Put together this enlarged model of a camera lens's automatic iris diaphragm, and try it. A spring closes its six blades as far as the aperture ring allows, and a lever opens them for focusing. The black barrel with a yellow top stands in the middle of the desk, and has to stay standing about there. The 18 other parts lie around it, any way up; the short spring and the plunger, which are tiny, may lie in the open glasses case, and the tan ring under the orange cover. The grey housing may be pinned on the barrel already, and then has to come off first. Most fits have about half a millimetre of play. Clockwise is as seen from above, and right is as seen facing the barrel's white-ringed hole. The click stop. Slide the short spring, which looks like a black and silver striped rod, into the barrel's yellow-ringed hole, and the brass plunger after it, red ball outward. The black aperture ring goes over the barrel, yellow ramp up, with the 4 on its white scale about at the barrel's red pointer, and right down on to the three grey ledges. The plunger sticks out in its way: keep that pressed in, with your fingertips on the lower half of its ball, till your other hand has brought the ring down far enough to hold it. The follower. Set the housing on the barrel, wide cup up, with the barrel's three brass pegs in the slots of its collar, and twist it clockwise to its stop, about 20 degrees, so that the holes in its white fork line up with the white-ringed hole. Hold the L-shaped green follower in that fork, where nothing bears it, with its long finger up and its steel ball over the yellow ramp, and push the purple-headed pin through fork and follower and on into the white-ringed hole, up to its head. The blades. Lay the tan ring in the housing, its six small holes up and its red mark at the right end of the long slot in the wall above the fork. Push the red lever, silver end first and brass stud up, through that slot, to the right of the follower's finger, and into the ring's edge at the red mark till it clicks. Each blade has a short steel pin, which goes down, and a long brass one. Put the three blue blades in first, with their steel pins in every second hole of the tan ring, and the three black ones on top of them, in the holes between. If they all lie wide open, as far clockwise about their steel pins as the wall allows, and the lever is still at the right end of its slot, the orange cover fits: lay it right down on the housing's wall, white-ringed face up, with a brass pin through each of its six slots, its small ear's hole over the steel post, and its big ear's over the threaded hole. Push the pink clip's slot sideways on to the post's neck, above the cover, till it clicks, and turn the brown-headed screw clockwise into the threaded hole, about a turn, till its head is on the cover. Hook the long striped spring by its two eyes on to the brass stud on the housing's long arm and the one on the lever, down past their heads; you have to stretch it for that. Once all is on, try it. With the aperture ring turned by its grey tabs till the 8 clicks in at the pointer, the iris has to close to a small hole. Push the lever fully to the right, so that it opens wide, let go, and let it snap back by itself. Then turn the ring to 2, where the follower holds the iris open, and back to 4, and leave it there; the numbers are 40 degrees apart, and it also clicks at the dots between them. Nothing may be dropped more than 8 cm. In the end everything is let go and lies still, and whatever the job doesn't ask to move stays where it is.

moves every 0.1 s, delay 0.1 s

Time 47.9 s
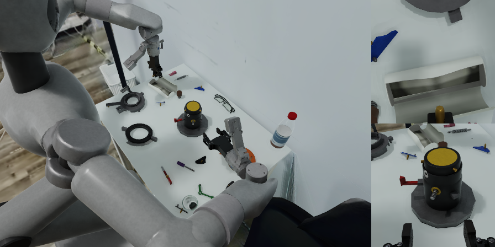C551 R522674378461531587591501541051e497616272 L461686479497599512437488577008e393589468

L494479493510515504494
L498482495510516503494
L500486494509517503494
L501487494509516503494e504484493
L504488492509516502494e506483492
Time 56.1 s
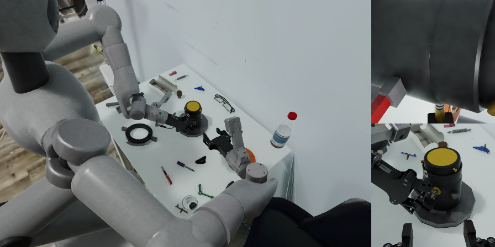C551 R522674378461531587591501541051e497616272 L510702406586551500551414502007e426610449

L500499505
L500499505
L500499505
L500499505
L500499504
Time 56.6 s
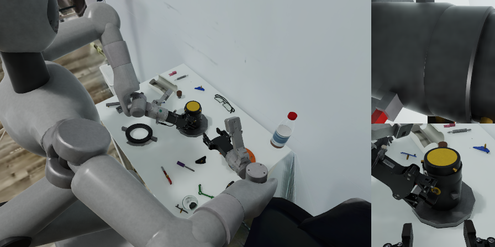C551 R522674378461531587591501541051e497616272 L510701408586550501550414501007e425608450

L500500503
L500500503
L500500504
L500500504
L500500503
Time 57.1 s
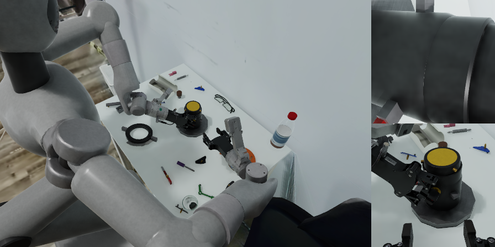C551 R522674378461531587591501541051e497616272 L510701410586551500551414502007e424608451

hold
hold
hold
L500500503499500500494
L500500505
L500500507
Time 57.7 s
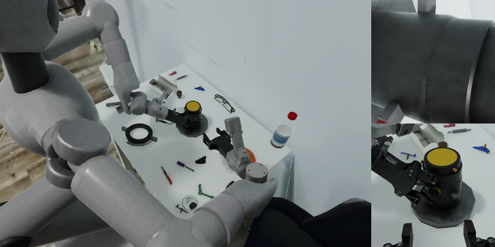C551 R522674378461531587591501541051e497616272 L510701410586551499551414502007e424607451

L501500508
L501500508
L501500507
L501500507
L501500507
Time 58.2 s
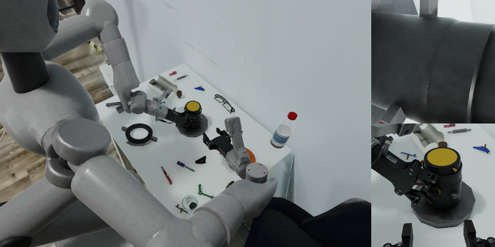C551 R522674378461531587591501541051e497616272 L509701411586551498551414503007e423607452

L501500507
L501500507
L501500507
L501500505
L501500502
L501500502
L501500502
L501500502
L501500502
L501500502
L501500502
L501500502
L501500502
L501500502
L501500503
L501500503
L501500503
L501500503
L501500503
L501500503
L501500503
L501500503
L501500503
L501500503
L501500503
L501500503
L501500503
L501500503
L501500503
L501500503501500499514
L501500503501500499513
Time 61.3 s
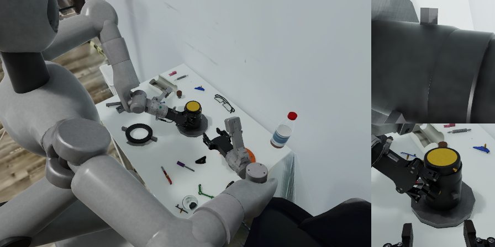C551 R522674378461531587591501541051e497616272 L509701412586551499551414502008e423607452

L501500503500499500510
L501500502
L501500502
L501500502
L501500502
L501500502
L501500502
L501500502
L501500502
L501500502
L501500502
L501500502
L501500502
L501500502
L501500502
L501500502
L501500502
L501500502
L495497491
L490493480
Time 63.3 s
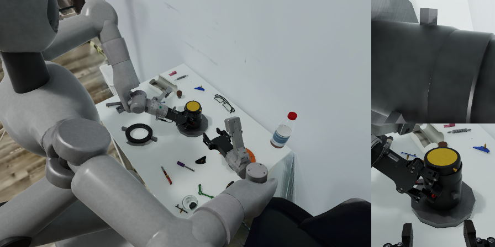C551 R522674378461531587591501541051e497616272 L509701412586550500550414502019e423607452

L485493471495497501531
L482495466490495503531
L483500475487492504520
L486501484485490504505
L487503489485489505500
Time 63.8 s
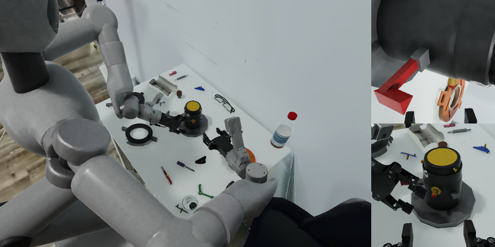C551 R522674378461531587591501541051e497616272 L501700404583555504554418518049e421612454

L488503490485489505500
L488503490484489504500
L488502490484488504500
L488502490485488505500
L489502489485489504500
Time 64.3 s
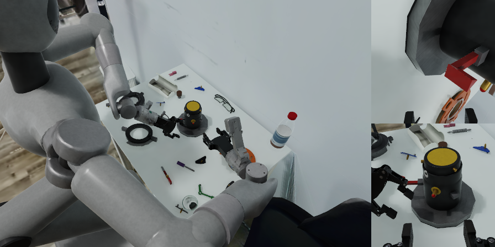C551 R522674378461531587591501541051e497616272 L494703402575565507554433551050e414620458

L489501490485489504500
L489501491485488504500
L490500491485488504500
L489501491485488504500
L490500492485488504500
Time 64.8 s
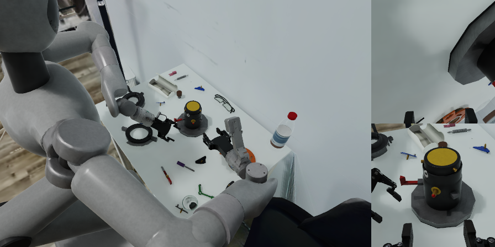C551 R522674378461531587591501541051e497616272 L488706400567574505545454576050e408628459

L490500492485488504500
L491499493486488503500
L490499493486488504500
L490498493485488504500
L491497494485487504500
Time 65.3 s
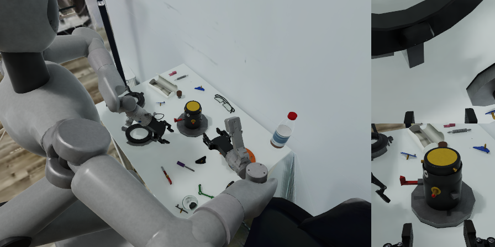C551 R522674378461531587591501541051e497616272 L481708398559581500529479594050e401634461

L491497495486487504500
L492497495486487504500
L492497495486487504500
L492496496487487504500
L492496497487487504500
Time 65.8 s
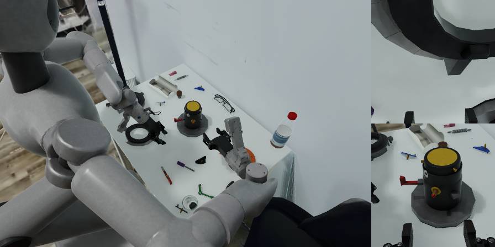C551 R522674378461531587591501541051e497616272 L475709397551586492505506600050e394638462

L493496498486487503500
L493495498486487503500
L493495498487487504500
L494494499487487504500
L494494500487487504500
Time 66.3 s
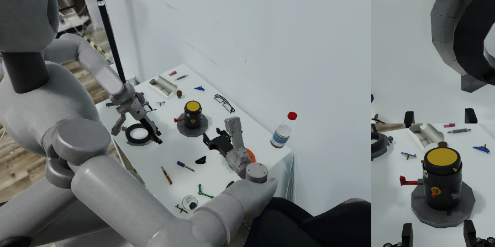C551 R522674378461531587591501541051e497616272 L470708397546587483480529594050e386640463

L494494501486487504500
L495493501486487504500
L495493502487487504500
L495492502487487504500
L496492504487487504500
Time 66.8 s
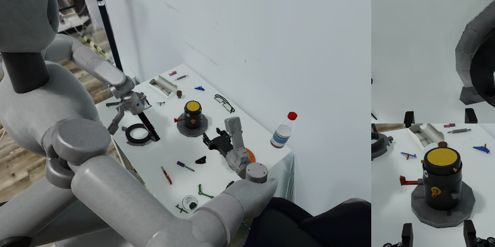C551 R522674378461531587591501541051e497616272 L466707398542586472455547576050e377640464

L496492505487487504500
L496491506487486504500
L497491507488486504500
L497490508488487504500
L497490509487487504500
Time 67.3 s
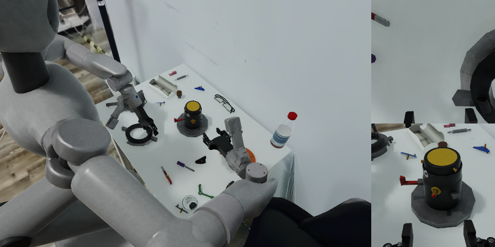C551 R522674378461531587591501541051e497616272 L462703400542582462434556550050e368638465

L497490511487487504500
L497491512488487504500
L498490513488486504500
L498489513488486504500
L498488515488487504500
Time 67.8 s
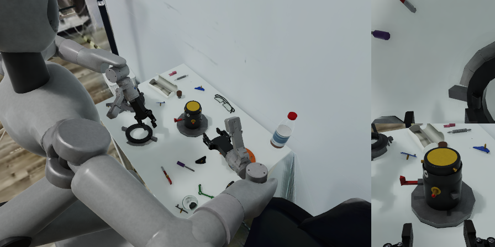C551 R522674378461531587591501541051e497616272 L460699405545576453421558518050e359635466

L498488516487487504500
L499488518487487503500
L499487519488487503500
L499486520488487504500
L499486520487487504500
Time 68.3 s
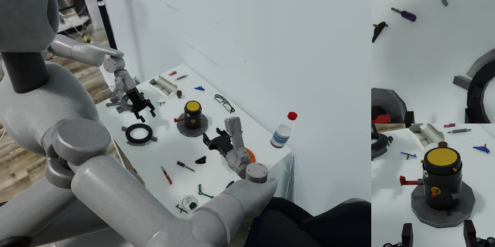C551 R522674378461531587591501541051e497616272 L458693413551567446416551484050e350630465

L499485522487487503500
L499484523487488503500
L499483524487488503500
L499482525487488503500
L499480526487488503500
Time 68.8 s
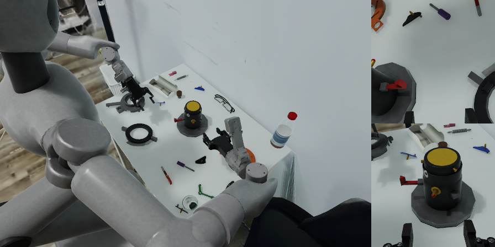C551 R522674378461531587591501541051e497616272 L458684424560556443420537452050e343625465

L499479527487488502500
L499477528487489502500
L500476529486489502500
L502473531486489501500
L501472532486490500500
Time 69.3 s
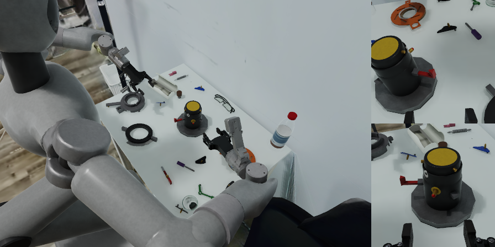C551 R522674378461531587591501541051e497616272 L458672439570543443432517428050e338619464

L503469534486490500500
L505467536485490500500
L504479521492495499500
L502493506
L501498497
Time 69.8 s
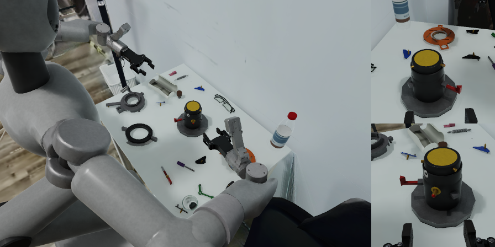C551 R522674378461531587591501541051e497616272 L459660453579531446444499417050e336616463

L501498497
L501498497
L501498497
L501498497
L501499498
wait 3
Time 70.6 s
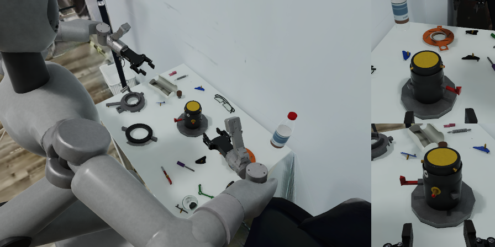C551 R522674378461531587591501541051e497616272 L459659453578530446443500418050e337616463

hold
R497501502500498499500e501501501
R489503507500495497500e503502505
R478504514501490495500e506504510
R466505521501485493500e509505515
R457506526501480490500e511506520
R449507528502476488500e513507525
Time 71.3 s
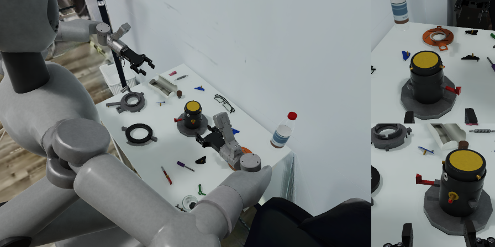C551 R512677384450536579583492556051e500618277 L459659453578530446443500418050e337616463

R443507528504473486500e514506530
R440508525505470483500e514504534
R440508523505467481500e514502538
R441508519506465479500e513501541
R443509515508464478500e512498543
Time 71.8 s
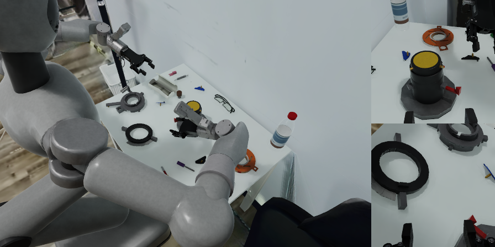C551 R484683395430552548537469587051e507620292 L459659453578530446443500418050e337616463

R449510511508463477500e510494545
R456511508509462476500e508492547
R463510507509461475500e505489547
R471509506509463475500e502487546
R478508507510464476500e499485544
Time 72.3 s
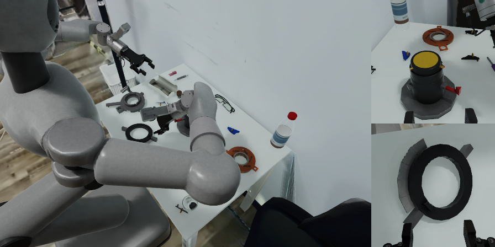C551 R463690398440579512459457580051e511616314 L459659453578531446443500418050e337616463

R484507507509465477500e497484541
R488504509509467478500e495484539
R492502510508470480500e493484535
R495501510507474482500e493485530
R497500510506478484500e493487525
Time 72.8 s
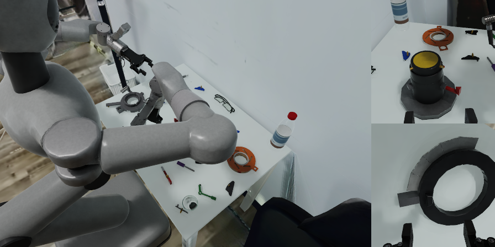C551 R459694403475597500409476535051e509609333 L459659453578531446443500418050e337616463

R496499508505482488500e493489520
R497498506504487491500e495492514
R498499503502492495500e497495509
R499500501500496498500e498498505
hold
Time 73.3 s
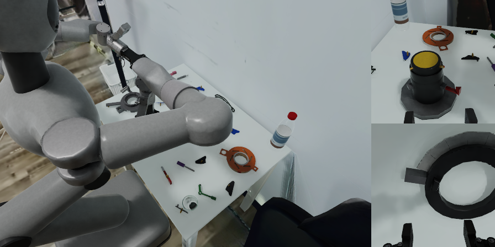C551 R458694406491600503401491510051e506605341 L459659453578531446443500418050e337616463

hold
hold
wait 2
R500510500500500500486
R500518500500500500486
R497520498500501501491
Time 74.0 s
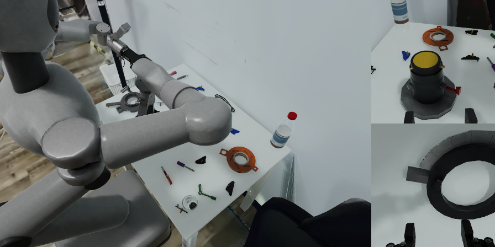C551 R459696407492600503401492509042e506606342 L459659453578531446443500418050e337616463

R497512499
R498510498e499500503
R499510499e498499504
R500509500
R499507501
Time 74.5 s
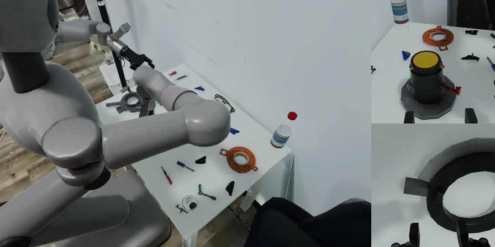C551 R458702406492600503401491510037e506609342 L459659453578531446443500418050e337616463

R498508499
R499508499
R498508499
R498507499
R498504499
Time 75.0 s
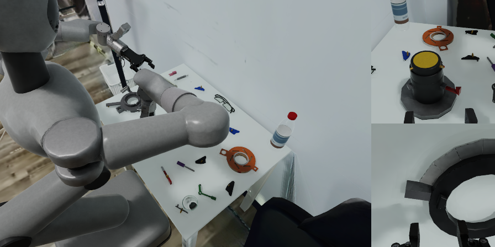C551 R459705406492600503401492510037e505611343 L459659453578531446443500418050e337616463

R498502500
R499501500
R498501500
R499501499
hold
R499501499
R499501499
R499501499
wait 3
R498510500500500499494
R498517501500500499494
R496515500
R498512500
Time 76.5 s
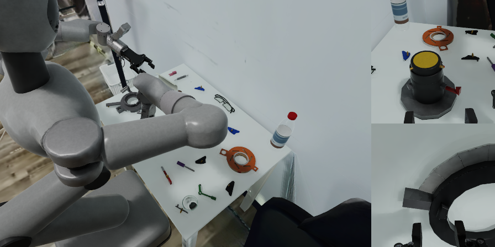C551 R458710406492600503401492510032e505614344 L459659453578531446443500418050e337616463

R498511500
R498510500
R498508501
R499505501
R499505501500500500493
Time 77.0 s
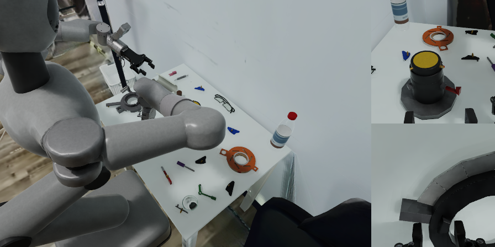C551 R458714406492600503401492510032e504617344 L459659453578531446443500418050e337616463

R499506501500500500493
R498506501
R499504501
R499503501
R499502501
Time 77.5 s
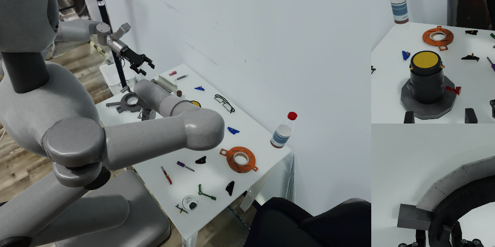C551 R457717406492600503401492510026e504618345 L459659453578531446443500418050e337616463

hold
hold
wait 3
R500500500500500500475
R500500500500500500475
R500500500500500500479
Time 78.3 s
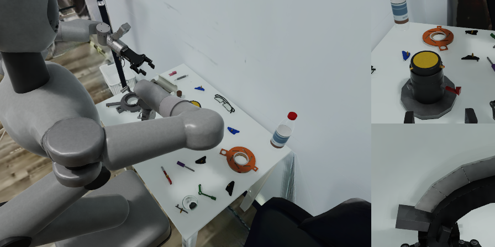C551 R457717407492600503401492510021e503618345 L459659453578531446443500418050e337616463

R500500500500500500479
R500500500500500500479
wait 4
R500490500
R500481500
R504473502502503504490
R506471503503507509490
R508478503503510512490
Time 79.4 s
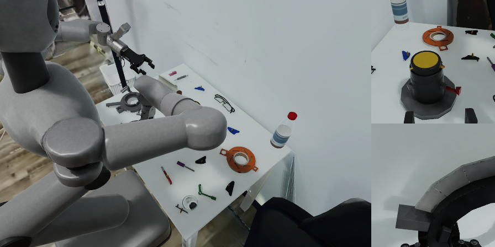C551 R457710406487599504402487513021e505616342 L459659453578531446443500418050e337616463

R509485503503511514490
R509488502503511515490
R509489502503512515490
R508489501503512515490
R508489501503512515490
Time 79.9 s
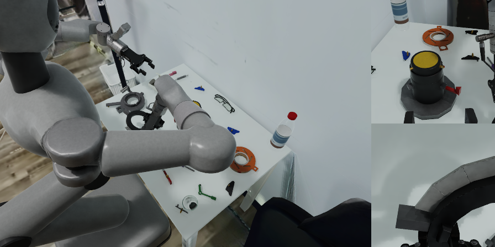C551 R459703408463592514413461529021e509616328 L459659453578531446443500418050e337616463

R508489501503512515490
R508489501503512515490
R508489501502512515490
R509489501502511515490
R509489502503511515490
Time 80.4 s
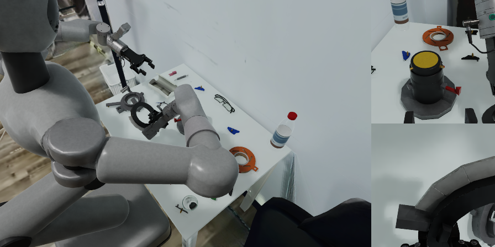C551 R462697408444578528435438543021e510620316 L459659453578531446443500418050e337616463

R508490502503512515490
R508490501503512515490
R508489500503511515490e498502483
R508489500502511515490e498501485
R508490500502511514490
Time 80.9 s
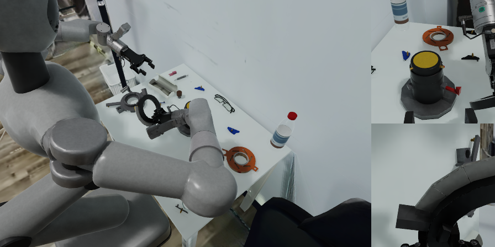C551 R465691410432558544464420549021e509623307 L459659453578531446443500418050e337616463

R508490501503512515490
R508489501503512515490
R509490501502511515490
R508489501502511515490
R508490501503511515490
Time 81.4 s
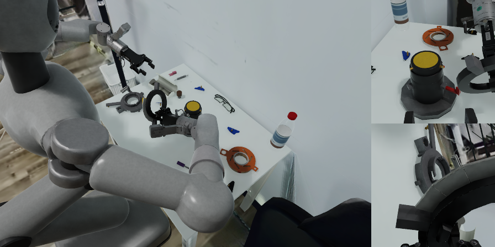C551 R468686411429536561497413549021e507626300 L459659453578531446443500418050e337616463

R508490500503511515490
R508490500502511515490
R508489501503511515490
R507489501503511515490
R507490500503511515490
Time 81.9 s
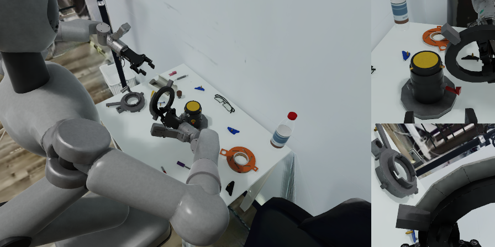C551 R472680412436514576530414541021e505629295 L459659453578531446443500418050e337616463

R506489500503511515490
R506489501502511515490
R506488500503511515490
R506488500503511515490
R506489500503510516490
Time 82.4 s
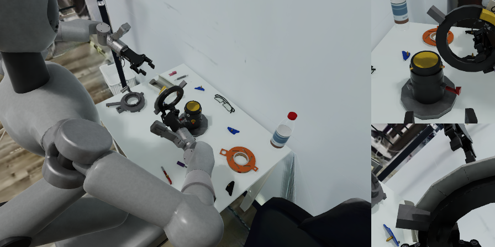C551 R476674412452494588560425527021e502633290 L459659453578531446443500418050e337616463

R506488500503510515490
R506488501503511515490
R506488500503511515490
R502493499502506509490
R500497499
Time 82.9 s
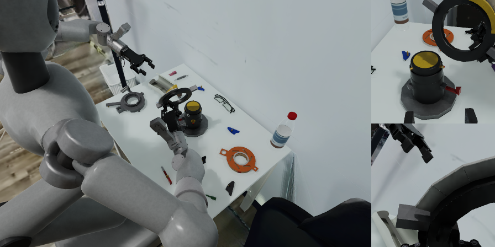C551 R479669413473479594581443511021e499635287 L459659453578531446443500418050e337616463

R501497500
R501497501
R501497501
R501497500
R501497500
R501497501
R501497501
R501497500
R501497500
R501497501
R501497501
R501497500 L501502491493497500478
R501497500 L502504483486494499478
R501497501 L500509478484494500486
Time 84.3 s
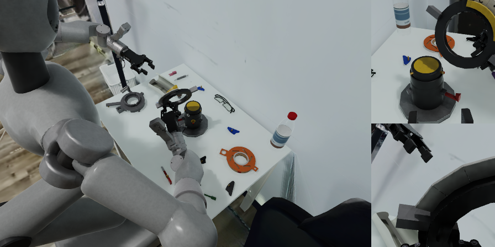C551 R479669413474479594582444510021e499636287 L460659451581526447446495416037e336617463

R501497501 L499510478484494501500
R501497500 L499510478484494500500
R501497500 L500510478483493500500
R501497501 L500510477483493500500
R501497501 L500509476483494500500
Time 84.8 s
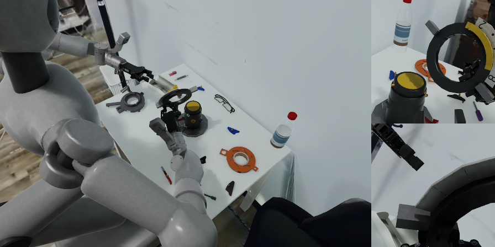C551 R479669413474479594582444510021e499636287 L461662441587509452457470415029e335619462

R501497500 L500509477483494500500
R501497501 L501509477483494500500
R501497501 L501509477483494500500
R501497500 L501508476483494499500
R501497500 L500508476483494499500
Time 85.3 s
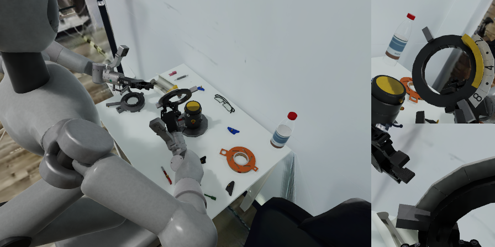C551 R479669413474479594582444510021e499636287 L462665430593494463466446423029e336625461

R501497501 L500509477483494500500
R501497501 L501509477483494500500
R501497500 L501508477483494500500
R501497500 L500506485490497500500
R501497501 L500505487491497500500
